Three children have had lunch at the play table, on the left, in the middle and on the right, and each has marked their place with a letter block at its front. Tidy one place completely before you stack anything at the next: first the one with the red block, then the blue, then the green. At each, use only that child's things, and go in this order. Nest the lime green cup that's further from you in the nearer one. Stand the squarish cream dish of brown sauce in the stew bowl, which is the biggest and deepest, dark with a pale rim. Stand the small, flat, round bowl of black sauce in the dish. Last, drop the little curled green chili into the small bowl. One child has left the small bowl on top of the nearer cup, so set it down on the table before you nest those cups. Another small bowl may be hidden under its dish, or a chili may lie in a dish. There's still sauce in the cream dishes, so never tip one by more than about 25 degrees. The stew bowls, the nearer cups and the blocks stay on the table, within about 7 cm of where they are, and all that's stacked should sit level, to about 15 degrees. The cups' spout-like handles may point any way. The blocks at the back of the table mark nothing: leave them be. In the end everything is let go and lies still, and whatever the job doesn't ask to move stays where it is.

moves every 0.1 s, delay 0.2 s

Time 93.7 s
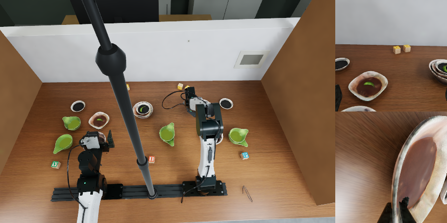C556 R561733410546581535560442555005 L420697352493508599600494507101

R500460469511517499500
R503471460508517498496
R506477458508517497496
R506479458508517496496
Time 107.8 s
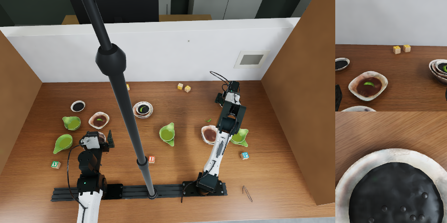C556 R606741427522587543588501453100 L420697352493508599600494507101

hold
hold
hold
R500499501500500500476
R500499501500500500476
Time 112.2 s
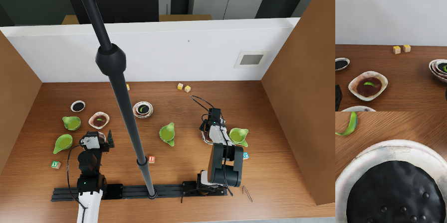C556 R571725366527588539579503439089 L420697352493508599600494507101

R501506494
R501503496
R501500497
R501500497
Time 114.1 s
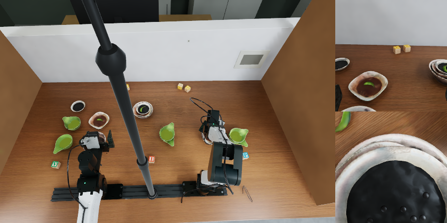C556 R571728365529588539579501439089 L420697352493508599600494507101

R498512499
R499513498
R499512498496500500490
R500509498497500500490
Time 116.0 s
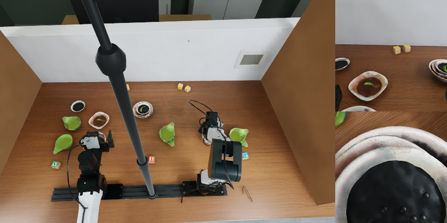C556 R571731365530587539579500438089 L420697352493508599600494507101

hold
R498502499
R498501499
R498501499
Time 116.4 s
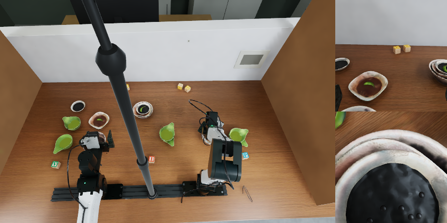C556 R571731365531587539578500438096 L420697352493508599600494507101

R498501500
R499480509505499500500
R501458518511499499500
R501454515509500499505
R503452514508501499505
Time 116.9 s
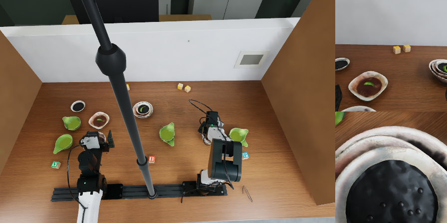C556 R570730365529588537579500439095 L420697352493508599600494507101

R506466526500501502500
R508479540494501506500
R508486538496502505500
R508492538495502506460
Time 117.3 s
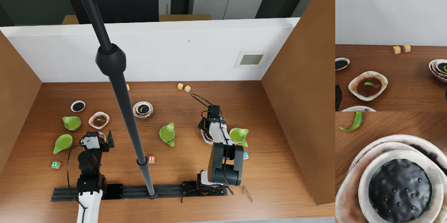C556 R569722368524591534580501440100 L420697352493508599600494507101

R508493539492502508460
R510492541495502506460
R509495542494501506467
R508495540493501507479
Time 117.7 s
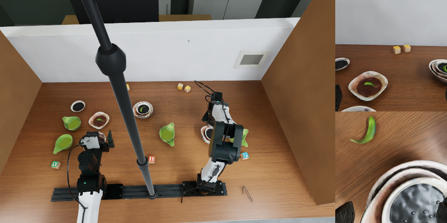C556 R570722378513597519580501440055 L420697352493508599600494507101

R509496540495501506494
R509502532496502504500
R508504525497501503500
R508506521498501502500
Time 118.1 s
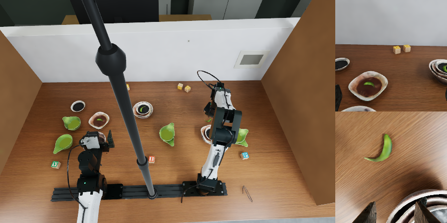C556 R571724389503600506580501440028 L420697352493508599600494507101

R508505518499501501500
R508501515500501500500
R508500511
R508501509503502498500
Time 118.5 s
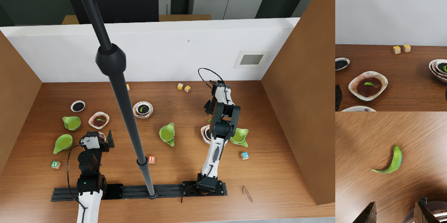C556 R571728393497600499580501440028 L420697352493508599600494507101

R509502506503502497500
R509505505502502497500
R508507504501502497500
R508508502501502497500
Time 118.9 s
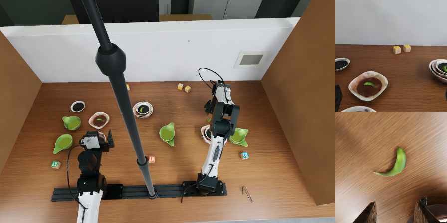C556 R571729394496600498580502440028 L420697352493508599600494507101

R508505502501502497500
R508503501501502497500
R508502501501501497500
R508502501501501497500
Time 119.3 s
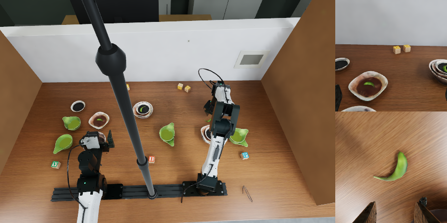C556 R571730394496600498580502440028 L420697352493508599600494507101

R508502501501502496500
R507502501501502496500
R507501501500502497500
R506500501500501497500
R505499501
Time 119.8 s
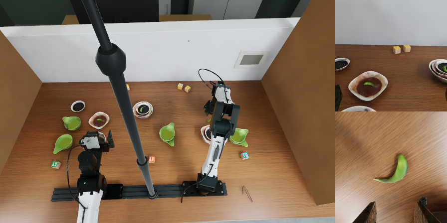C556 R572731394496600499580503440028 L420697352493508599600494507101

R504499501
R502499501
hold
hold
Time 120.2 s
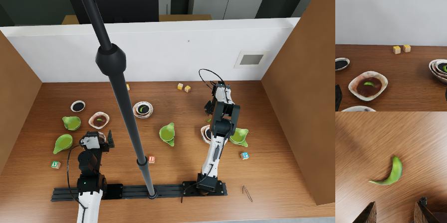C556 R573731394498600498579501439028 L420697352493508599600494507101

hold
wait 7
R500509502
R501517502
R501523499499500499500
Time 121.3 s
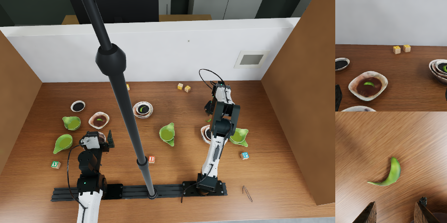C556 R573731395498600499579501439028 L420697352493508599600494507101

R499520492496500500500
R499519490496500500500
R500516493
R499516493497500500500
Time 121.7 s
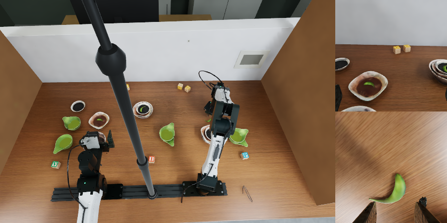C556 R574735397499600502579501439028 L420697352493508599600494507101

R499516492496500500500
R499517492496500500500
R499516492497500500500
R499516492497500500500
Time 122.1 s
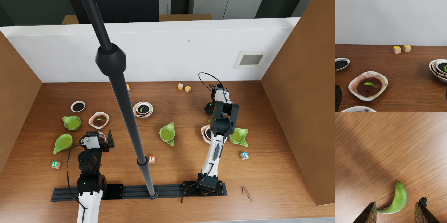C556 R574738397500600502579501439028 L420697352493508599600494507101

R499513491497500501500
R499510492497500501500
R499508492497500501500
R499507493497500500500
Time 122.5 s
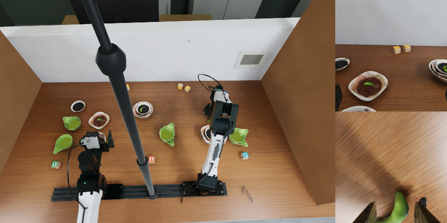C556 R574741397500600502579501439028 L420697352493508599600494507101

R498507493497500500500
R499507493
R499506494
R500504496
R500502497
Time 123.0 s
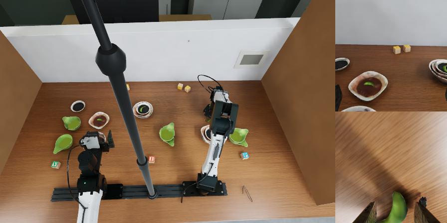C556 R574742396500600500579500439028 L420697352493508599600494507101

R500502498
R499502498499500500472
R500502498499500500472
R500502497499500500491
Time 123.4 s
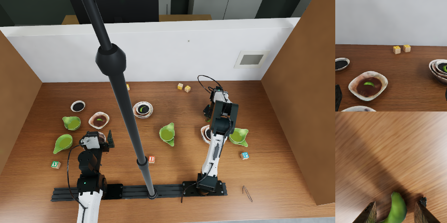C556 R574742395499600500579500439019 L420697352493508599600494507101

R500502498499500500490
R500502497499500500490
R502481507504500499490
R504460516509500498490
R502446502507500498490
R502432490506500499490
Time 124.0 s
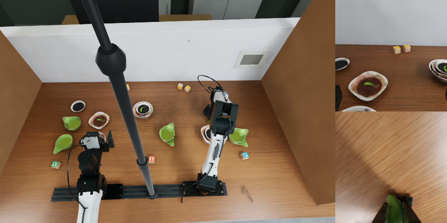C556 R574742395499600500579500439010 L420697352493508599600494507101

R502421481508500499490
R503421473509500499490
R503441466507500499490
R502460463506499499490
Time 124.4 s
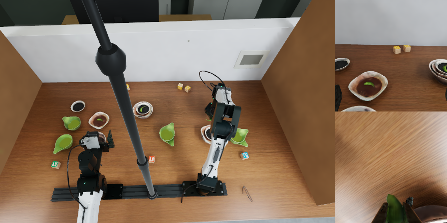C556 R573728389499600499579500438010 L420697352493508599600494507101

R501473461504498500490
R501489463503498500490
R501498470504498500490
R501504477505498500490
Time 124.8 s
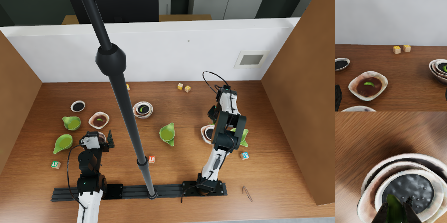C556 R573719375500600499578500437010 L420697352493508599600494507101

R501502483505498500490
R501500491505498500490
R501499498505498500490
R501499502504498500490
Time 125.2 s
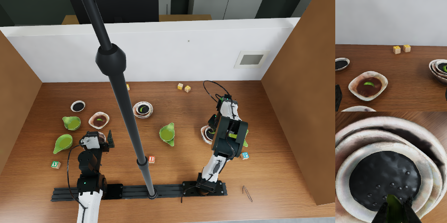C556 R573724365499600497578499437010 L420697352493508599600494507101

R501496503504498500490
R501497504504498500490
R501498504503499501490
R501500503
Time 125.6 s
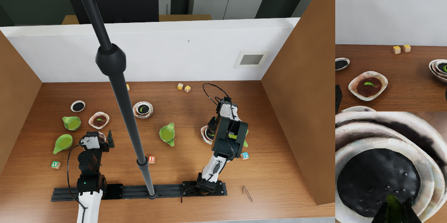C556 R573727363499600497578499438010 L420697352493508599600494507101

R501502504
R500504503501499501490
R499501503
R500498503
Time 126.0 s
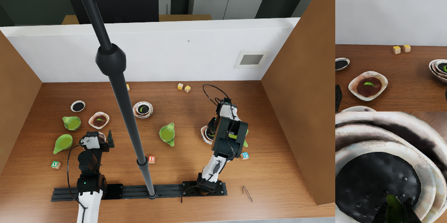C556 R573729363499600498578499438010 L420697352493508599600494507101

R500496504503499501490
R500495504503499501490
R500495505503499501490
R500495505503499501490
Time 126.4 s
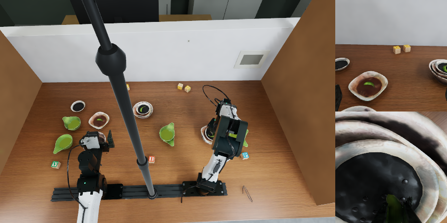C556 R573730363499600496578499438010 L420697352493508599600494507101

R500495505503499501490
R500495505503499501490
R500495504
R500495504
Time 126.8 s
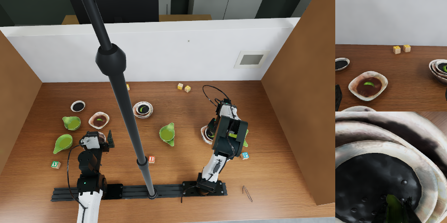C556 R574730363499600496579499438010 L420697352493508599600494507101

R500495504
R500495504
R501495504
R501495503
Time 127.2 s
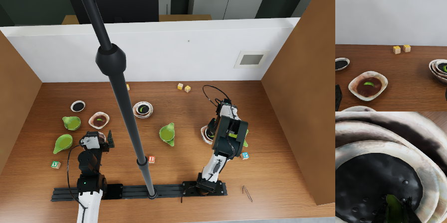C556 R573730363498600497579500439010 L420697352493508599600494507101

R501496503
R501497503
R501498502
hold
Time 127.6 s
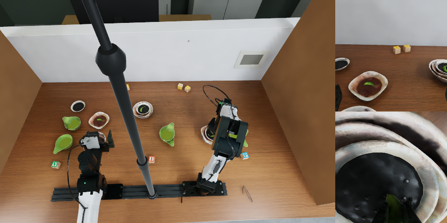C556 R573729363498600498579500439010 L420697352493508599600494507101

hold
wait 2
R500500500500500500514
R500500500500500500514
R500500500500500500511
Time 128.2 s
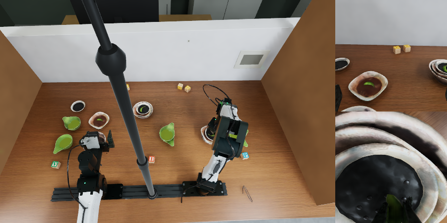C556 R574729364498600499579501439011 L420697352493508599600494507101

hold
hold
hold
R502486507504500498500 L493504506494498500460
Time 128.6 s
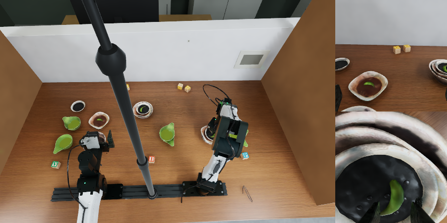C556 R574729364498600499579501439023 L420697352493508599600494507101

R504473513508500497500 L486508512489496499460
R505467516510500497500 L483509513486496499460
R500470501503500499540 L481503516486496499462
R495477486495500501540 L479498520485496500474
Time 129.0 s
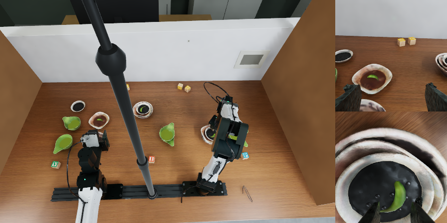C556 R575724367500600506579503439023 L417701354489518598599493512056

R493476480491500503540 L476501523482496500492
R494471482492500502538 L475502524482496500500
R497479491496500501527 L474502524482496500500
R499491497499500500508 L474504524482495500500
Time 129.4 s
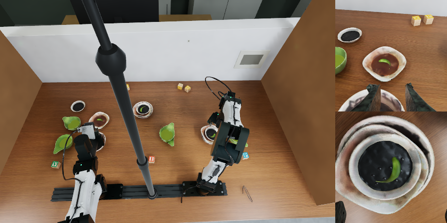C556 R573714364499600501579502439083 L409705359483540590598495521024

R499501497 L472503525482495501500
R499503495497500501500 L470504524481494501500
R498503495497500501500 L467502525481493502500
R498503495497500501500 L466503525481492503500
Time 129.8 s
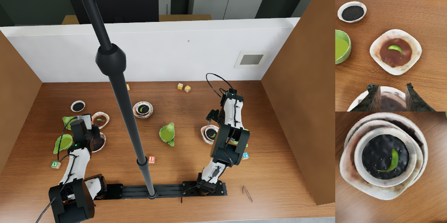C556 R573709363499600502579502439100 L402710367481563575596498526024

R499503497 L465504525482492503500
R499503498 L464505524481492503500
R499503499 L464506523481492503500
R500503499 L464506524481492503500
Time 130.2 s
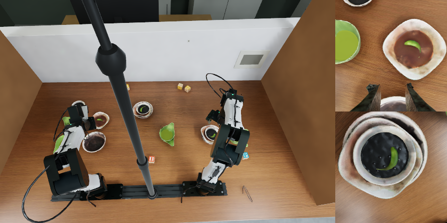C556 R573709363499600501579501439100 L394713375477581555594505533024

R500503499 L464506524481492503500
R499503499 L465506523482492503500
R500503499 L472503517488493503500
R500503499 L475504514491494503500
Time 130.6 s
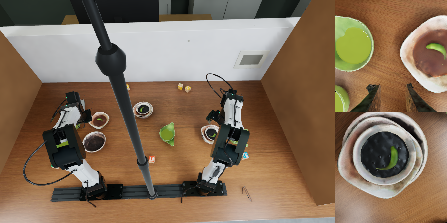C556 R573709363499600501579501439100 L385716382474592530592514536024

R500503499 L479504510491494502500
R500502499 L480506511492494502500
L482506508493494502500
L486503505495495502500
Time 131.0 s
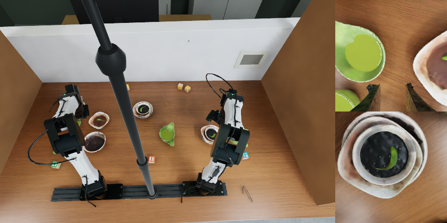C556 R573709363499600500579501439100 L380718387473595517591519537024

L488504503498496502500
L490505502499497502500
L490508501
L490510502
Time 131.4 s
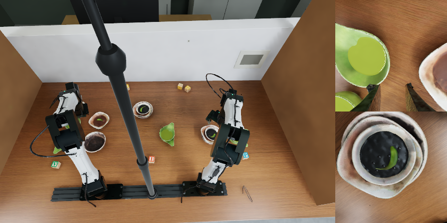C556 R573709363498600500579501439100 L378720389472595512590522538024

L490511501
L492510500
L493508498
L494507497
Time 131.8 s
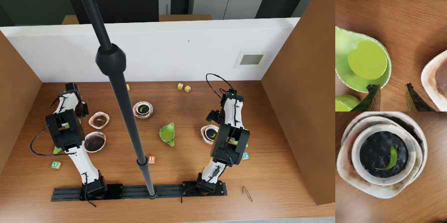C556 R573709363498600500579501439100 L377721390471595512589522539024

L495507497
L495507497
L495507497
L495506497
L497504498
L499502499
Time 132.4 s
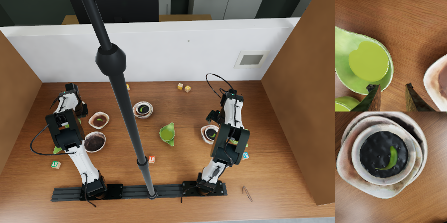C556 R573709363498600500579501439100 L376722389471595511589523540024

hold
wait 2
L498509501
L496516501
L496520500
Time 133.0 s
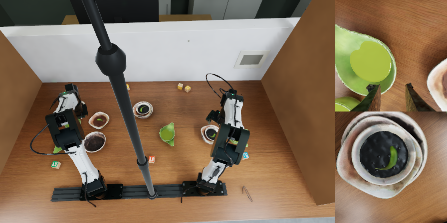C556 R573709363498600500579501439100 L375723389470595511588524540024

L498516496497500498500
L498513497
L498510499
L498510500
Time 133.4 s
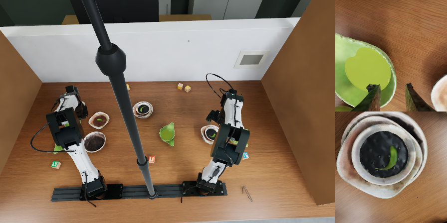C556 R573709363498600500579501439100 L373728390470595510588524541024

L499511499
L500511499
L500512498
L500511498
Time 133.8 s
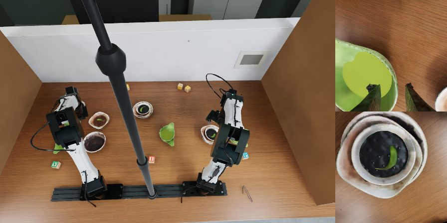C556 R573709362498600500579501439100 L372730391469595511588524542024

L501508497
L502505497
L502503498
L502503498
